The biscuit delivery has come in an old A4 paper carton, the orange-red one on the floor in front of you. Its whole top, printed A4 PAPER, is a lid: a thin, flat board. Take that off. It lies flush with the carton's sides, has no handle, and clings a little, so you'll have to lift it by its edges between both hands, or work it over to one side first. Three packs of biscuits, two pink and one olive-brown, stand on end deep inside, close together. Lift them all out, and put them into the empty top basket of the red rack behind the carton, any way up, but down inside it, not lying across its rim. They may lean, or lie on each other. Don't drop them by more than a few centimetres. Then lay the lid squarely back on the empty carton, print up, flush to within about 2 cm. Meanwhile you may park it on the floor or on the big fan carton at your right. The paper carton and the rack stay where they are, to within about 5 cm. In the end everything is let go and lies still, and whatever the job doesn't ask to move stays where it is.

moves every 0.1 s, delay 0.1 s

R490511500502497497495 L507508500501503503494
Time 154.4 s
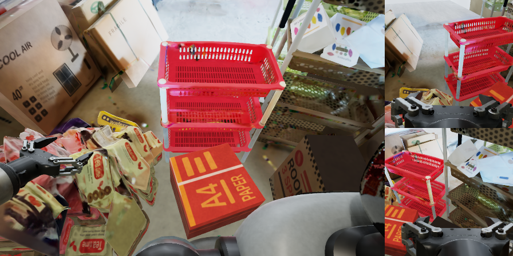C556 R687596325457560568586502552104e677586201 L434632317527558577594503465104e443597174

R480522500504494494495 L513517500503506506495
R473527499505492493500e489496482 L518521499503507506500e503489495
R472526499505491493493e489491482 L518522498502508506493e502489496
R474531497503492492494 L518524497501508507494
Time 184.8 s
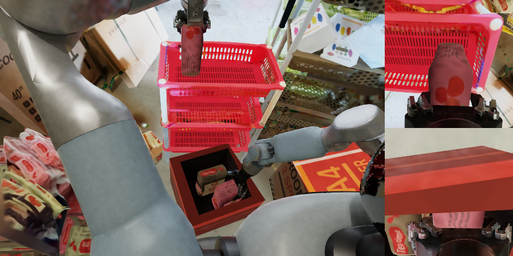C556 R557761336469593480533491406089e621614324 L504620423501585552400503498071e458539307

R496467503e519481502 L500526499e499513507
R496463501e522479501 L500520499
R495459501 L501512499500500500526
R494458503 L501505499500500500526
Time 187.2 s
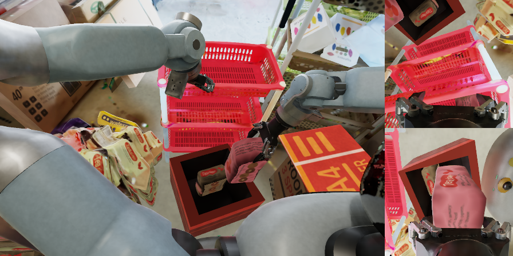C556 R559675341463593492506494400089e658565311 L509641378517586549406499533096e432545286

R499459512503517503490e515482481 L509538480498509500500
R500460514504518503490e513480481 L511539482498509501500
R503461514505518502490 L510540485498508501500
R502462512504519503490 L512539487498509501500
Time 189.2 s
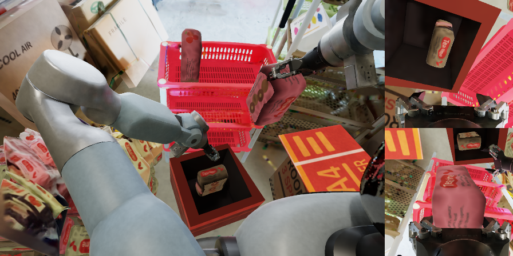C556 R567608362488585551402499480089e653520284 L532709361539587530444496583096e445579311

R498466512504511502490 L508539494499508501500
R497475509504505502490e497497499 L508540493499508501500
R498483506503503501490e500501501 L506537495499507502500
R496488504 L503525495499504501500
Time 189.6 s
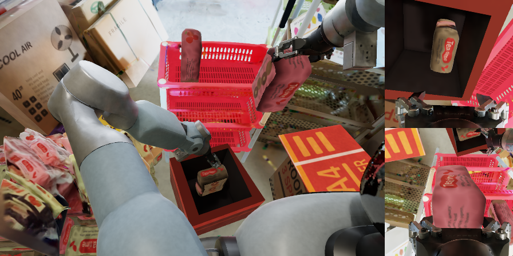C556 R568598365495583555400498495089e649517283 L537723360542587526455496589096e452588315

R496492503 L502520496499503501500e506516501
R496494502 L502522495499504501500
R496494502 L505521495499504501500
R496494502 L503517497499503501500
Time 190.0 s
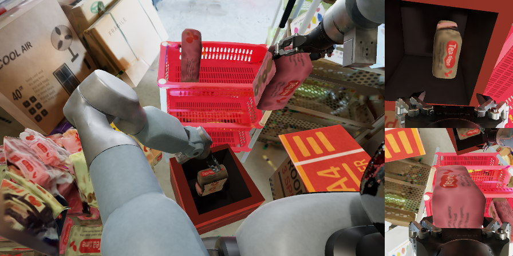C556 R568597366496583555400498496088e649517283 L539731359543587523460495591096e456594317

R496494502 L501514496499503501500
R497495502 L500513495
R498497501 L500511495
L500510495499502500500
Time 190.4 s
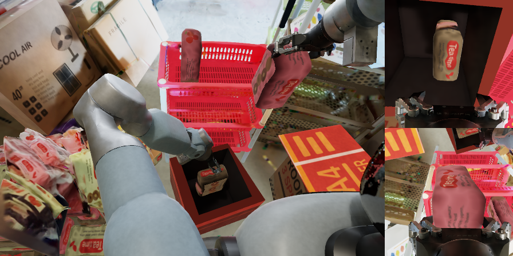C556 R567596366495583556400497495088e649517283 L541735359543588522463495593096e459597318

L499509496
L498509496
L500509495499502501500
L500508495
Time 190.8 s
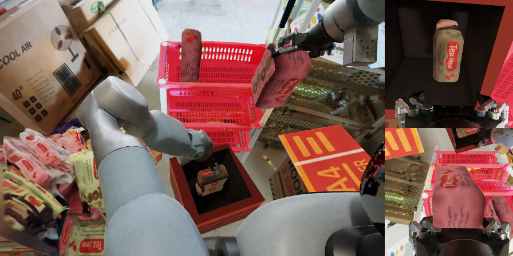C556 R566596366495582556400497495088e649517283 L542737359544587521464495593096e460598318

L499506496
L498504495
L498504495
L498504495
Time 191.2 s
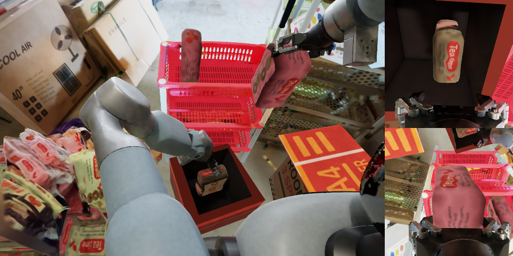C556 R566596366495582556400497495088e649517283 L542738359544588520465495594096e461599318

L499503496
L500501498
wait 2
R500500515 L499514499
R499500530 L499528499
